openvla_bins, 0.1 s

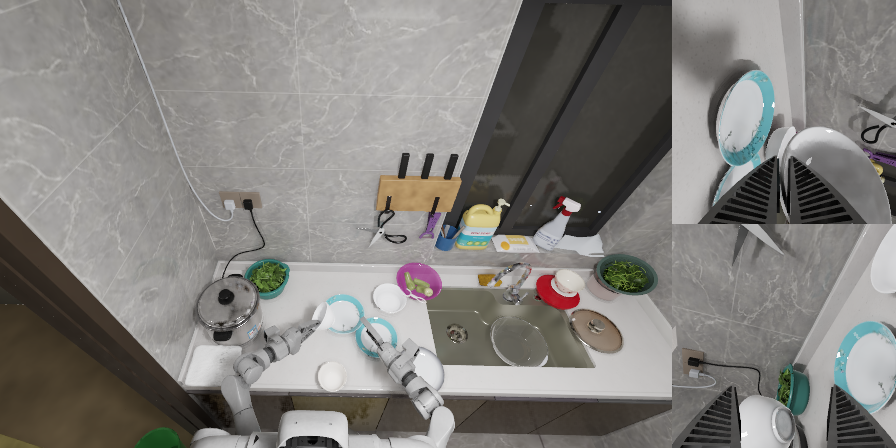R 119 399 1262, -52 -48 71, 29 68 68, 89. L -81 413 1337, 65 -22 73, 14 -91 -40, 9. Camera 1420, 2 -70 -71

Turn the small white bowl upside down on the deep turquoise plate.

122 123 136 125 113 141 177 138 120 131 122 137 112 0
